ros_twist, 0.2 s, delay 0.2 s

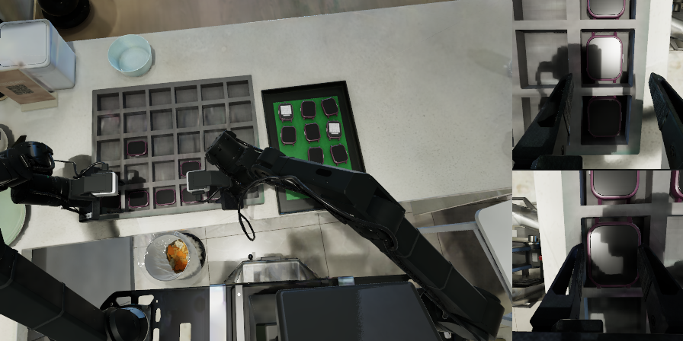R 281 141 52, -2 50 -87, 100 5 0, 41. L 270 365 91, 3 -50 -86, -100 -6 0, 59. Camera 134 56 799, 25 -1 -97, -6 -100 0

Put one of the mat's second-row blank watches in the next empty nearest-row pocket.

right_twist: {linear: {x: -0.001, y: 0.001, z: 0.004}, angular: {x: 0.00, y: 0.00, z: 0.00}}
right_gripper: {position: 0.056}
left_twist: {linear: {x: 0.000, y: 0.000, z: 0.000}, angular: {x: 0.00, y: 0.00, z: 0.00}}
left_gripper: {position: 0.060}
